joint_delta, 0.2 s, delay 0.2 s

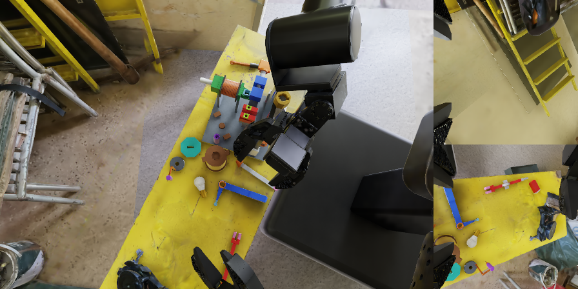R joints -79 -15 85 -117 -109 58 -44, 271 169 247, 16 54 -83, 98 -20 6, 74. L joints 15 102 -60 -128 150 -49 -86, 302 339 337, 81 -51 28, -47 -28 84, 82. Camera 314 268 913, 9 -18 -98, -90 -44 0

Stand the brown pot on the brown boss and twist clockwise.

R437557501688475577598501 L500500500500500500500499
